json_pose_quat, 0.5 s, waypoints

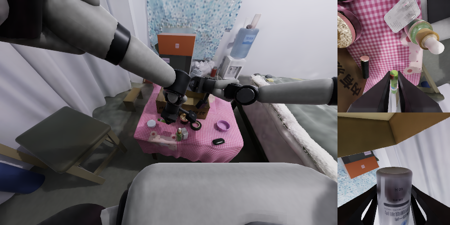R 531 -56 201, 79 56 -25, -48 81 33, 50. L 380 63 73, 5 17 -98, -94 33 1, 14. Base. Camera 65 59 461, 70 1 -72, 0 -100 -1
{"right": {"position": [0.531, -0.056, 0.201], "rotation": [0.544, -0.107, 0.782, 0.286], "gripper": 0.050}, "left": {"position": [0.380, 0.063, 0.073], "rotation": [0.071, -0.575, 0.813, 0.056], "gripper": 0.014}, "base": [0.000, 0.000, 0.000]}

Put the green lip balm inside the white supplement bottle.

{"right": {"position": [0.532, -0.056, 0.201], "rotation": [0.525, -0.011, 0.791, 0.314], "gripper": 0.009}, "left": {"position": [0.382, 0.062, 0.151], "rotation": [0.070, -0.577, 0.812, 0.055], "gripper": 0.000}}
